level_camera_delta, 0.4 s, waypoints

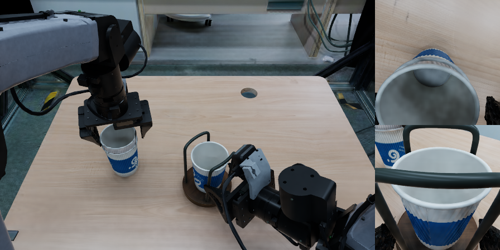R 66 487 334, -66 30 69, 72 -2 70, 71. L -140 447 412, -2 99 11, 97 -1 23, 87. Camera 554, 0 71 71, 100 0 0

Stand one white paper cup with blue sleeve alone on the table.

R500500500500500500483 L497495499501500501501
